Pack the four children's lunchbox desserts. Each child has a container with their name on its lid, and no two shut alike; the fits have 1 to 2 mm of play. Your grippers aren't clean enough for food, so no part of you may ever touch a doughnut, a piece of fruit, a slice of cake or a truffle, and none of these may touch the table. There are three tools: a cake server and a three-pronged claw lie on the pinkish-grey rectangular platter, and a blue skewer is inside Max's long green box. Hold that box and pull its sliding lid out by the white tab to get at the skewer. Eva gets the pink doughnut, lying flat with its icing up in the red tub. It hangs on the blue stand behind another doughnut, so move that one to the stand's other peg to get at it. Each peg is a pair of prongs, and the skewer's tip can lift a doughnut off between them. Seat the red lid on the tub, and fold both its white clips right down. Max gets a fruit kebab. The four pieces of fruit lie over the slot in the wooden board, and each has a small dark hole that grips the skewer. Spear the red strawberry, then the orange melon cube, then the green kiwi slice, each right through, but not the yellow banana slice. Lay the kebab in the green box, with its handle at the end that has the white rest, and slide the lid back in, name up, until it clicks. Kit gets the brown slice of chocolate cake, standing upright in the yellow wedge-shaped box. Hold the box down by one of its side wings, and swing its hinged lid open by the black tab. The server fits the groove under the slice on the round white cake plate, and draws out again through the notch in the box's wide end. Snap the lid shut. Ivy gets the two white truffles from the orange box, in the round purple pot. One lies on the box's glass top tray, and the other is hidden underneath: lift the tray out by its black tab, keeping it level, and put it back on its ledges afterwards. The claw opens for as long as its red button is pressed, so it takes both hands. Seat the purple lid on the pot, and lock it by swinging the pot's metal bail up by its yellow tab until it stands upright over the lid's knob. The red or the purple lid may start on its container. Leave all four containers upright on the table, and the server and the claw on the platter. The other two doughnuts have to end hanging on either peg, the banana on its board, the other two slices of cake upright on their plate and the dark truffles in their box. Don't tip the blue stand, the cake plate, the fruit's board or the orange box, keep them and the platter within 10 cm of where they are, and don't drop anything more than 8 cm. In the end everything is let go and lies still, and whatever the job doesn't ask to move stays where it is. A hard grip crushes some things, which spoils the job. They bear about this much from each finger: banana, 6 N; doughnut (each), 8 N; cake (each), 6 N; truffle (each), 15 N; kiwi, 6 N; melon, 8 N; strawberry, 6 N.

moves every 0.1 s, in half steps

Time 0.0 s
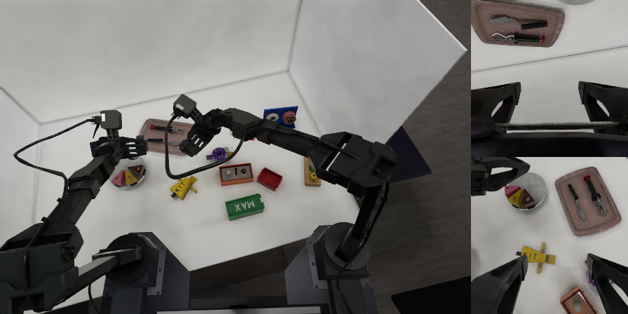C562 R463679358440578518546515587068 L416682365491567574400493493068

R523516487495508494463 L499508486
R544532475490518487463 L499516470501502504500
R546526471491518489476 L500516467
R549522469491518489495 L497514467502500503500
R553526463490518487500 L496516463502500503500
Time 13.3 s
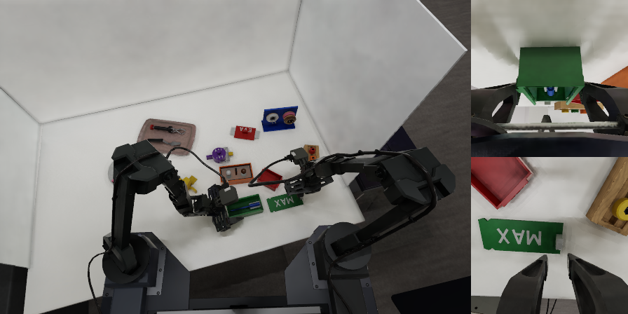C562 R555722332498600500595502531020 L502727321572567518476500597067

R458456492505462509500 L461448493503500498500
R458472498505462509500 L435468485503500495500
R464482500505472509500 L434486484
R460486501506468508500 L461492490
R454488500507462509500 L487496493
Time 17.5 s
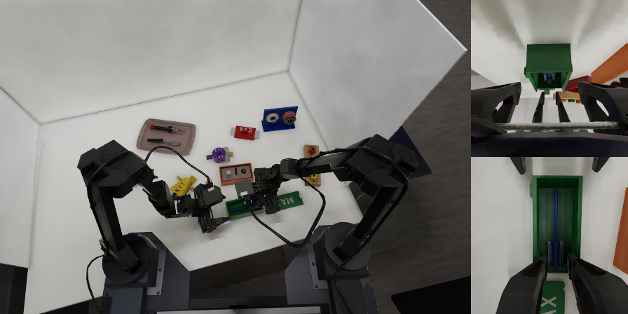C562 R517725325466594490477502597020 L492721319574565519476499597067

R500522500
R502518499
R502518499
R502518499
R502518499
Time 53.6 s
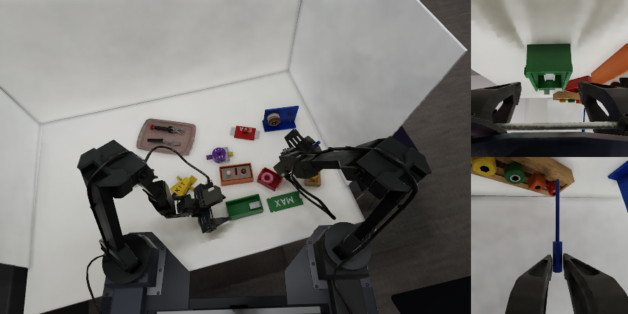C562 R570698369557556560440479577010 L492721319574565519476499597067

R525500529506470462491
R525498529507470464491
R530500525505474465491
R527500522504478469491
R524500517503480475491
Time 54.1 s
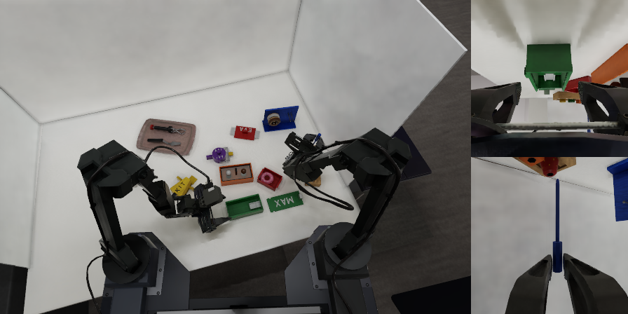C562 R572698376553540575421491561010 L492721319574565519476499597067

R519500508502488483491
R520508502500494487491
R516512500500494487491
R518514501500494487491
R518516501500494487491
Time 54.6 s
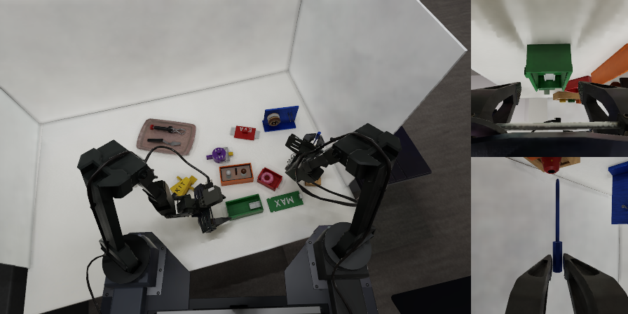C562 R573699379550535579416496555010 L492721319574565519476499597067

R518512501500498490491
R516506498499500493491
R513502494
R513500494
R515502493
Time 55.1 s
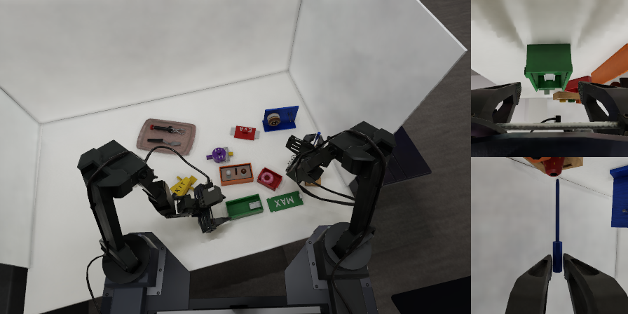C562 R573700379550533580415498553010 L492721319574565519476499597067

R513500494
R512500493
R509502495
hold
hold
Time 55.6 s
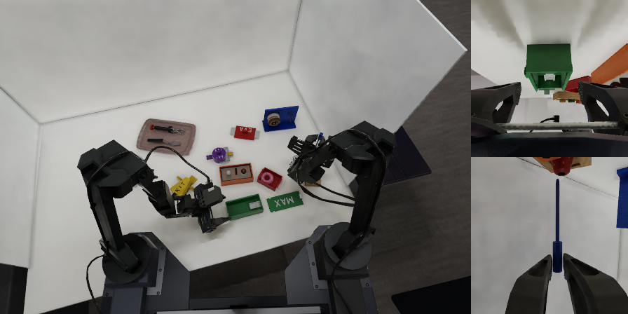C562 R575700378551533580416499554010 L492721319574565519476499597067

hold
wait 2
R495500504501498502491
R495502507502498503491
R495502507
hold
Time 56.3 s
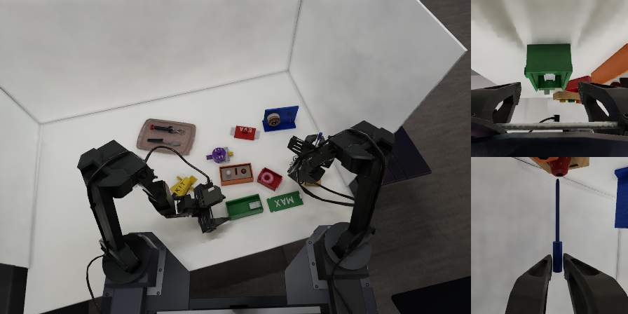C562 R575700379550533580415498553010 L492721319574565519476499597067

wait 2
R498498504
R497498505
R498496504
R498496504
R498496504
R497496505
R498496504
R500496503
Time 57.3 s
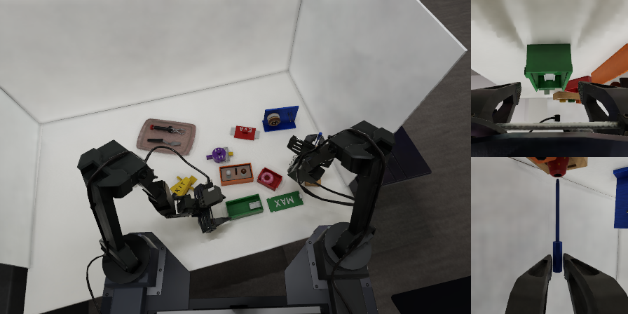C562 R575701379550533580415497553010 L492721319574565519476499597067

hold
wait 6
R500508500
R499516498
R500526497
R499530498
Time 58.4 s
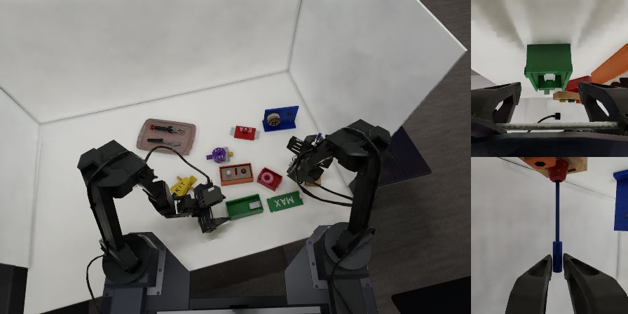C562 R575703379550533580416497553010 L492721319574565519476499597067

R500528500
R500522500
R500520497
R500522497
R503522498
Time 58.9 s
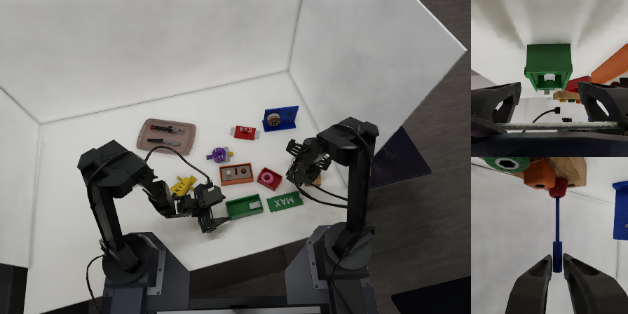C562 R574707379550533580415497553010 L492721319574565519476499597067

R502520499
R502514496
R500508497
R503506498
R500506497
R500506497
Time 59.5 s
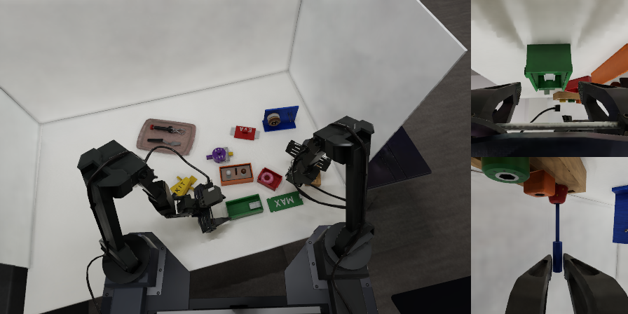C562 R574708379550533581415497553010 L492721319574565519476499597067

R500506497
R500504497
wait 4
R500490500
R501478502
R500450500
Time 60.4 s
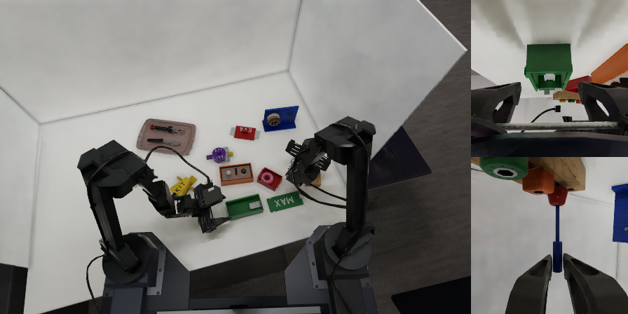C562 R574707380550533580415497553010 L492721319574565519476499597067

R501428494
R500446474
R497470464
R492488461
R491492466
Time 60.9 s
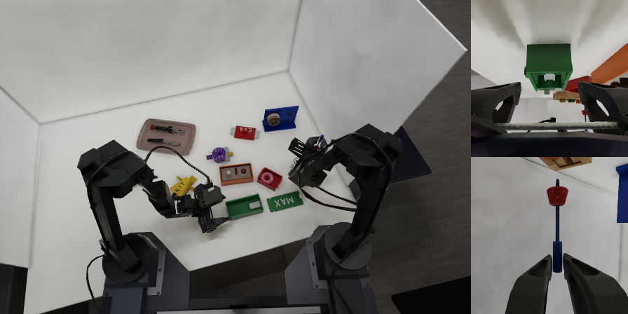C562 R575698374550533580416497554010 L492721319574565519476499597067

R493494472
R494494482
R494502487
R497508490
R496514488
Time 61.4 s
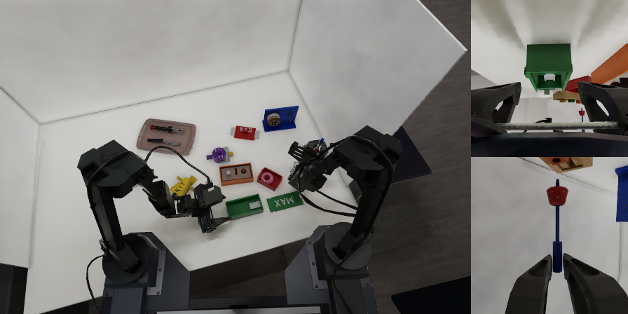C562 R574698371551533580416496555010 L492721319574565519476499597067

R496518488
R495514491
R495510494
R496504495
R495502497
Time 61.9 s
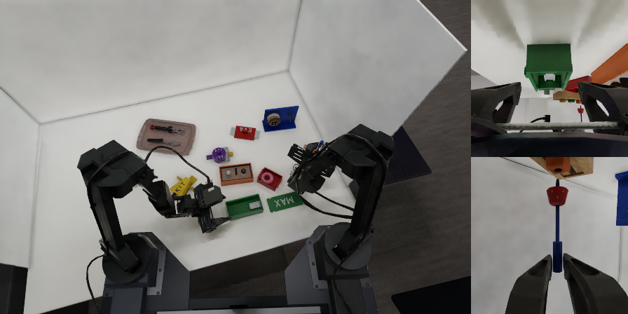C562 R574700370551533580416496555010 L492721319574565519476499597067

R496502495
R495502497
hold
hold
hold
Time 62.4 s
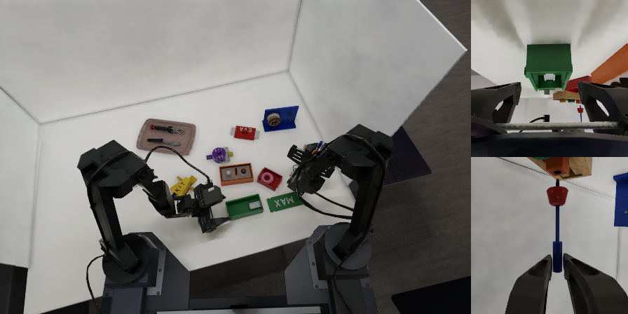C562 R574700370550533580416497554010 L492721319574565519476499597067

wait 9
R503508500
R500516503498500501491
R501522502
R502524503
R501520504
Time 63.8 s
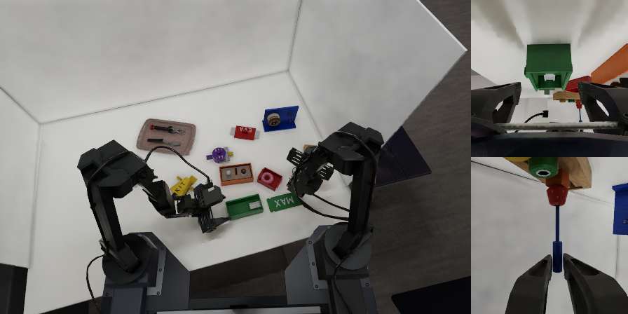C562 R574705369549534580415498553010 L492721319574565519476499597067

R502516506
R502514506
R502516506
R501516504
R502512506
